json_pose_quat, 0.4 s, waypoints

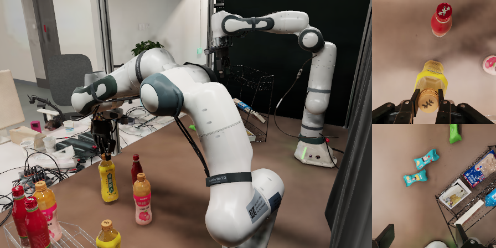R 499 -444 443, -17 -5 -98, 6 -100 4, 88. L 665 365 223, -2 0 -100, -98 18 2, 31. Camera -169 1082 762, 49 -80 -35, -85 -53 0
{"right": {"position": [0.499, -0.444, 0.443], "rotation": [0.023, 0.996, 0.029, -0.084], "gripper": 0.088}, "left": {"position": [0.665, 0.365, 0.223], "rotation": [0.007, 0.642, -0.767, -0.004], "gripper": 0.031}}

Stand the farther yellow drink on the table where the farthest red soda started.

{"left": {"position": [0.663, 0.364, 0.217], "rotation": [0.002, 0.649, -0.761, 0.000], "gripper": 0.001}}
